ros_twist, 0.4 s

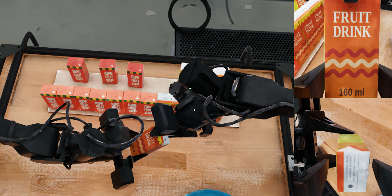R 58 -55 181, -24 67 -70, 23 -66 -71, 50. L 40 -6 132, 28 -81 -51, -94 -33 0, 47. Camera -160 -30 848, 42 2 -91, 8 -100 1

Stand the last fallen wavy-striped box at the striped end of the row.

right_twist: {linear: {x: -0.007, y: 0.014, z: -0.018}, angular: {x: 0.00, y: -0.01, z: -0.01}}
right_gripper: {position: 0.013}
left_twist: {linear: {x: 0.001, y: 0.000, z: 0.002}, angular: {x: 0.01, y: 0.01, z: 0.00}}
left_gripper: {position: 0.031}
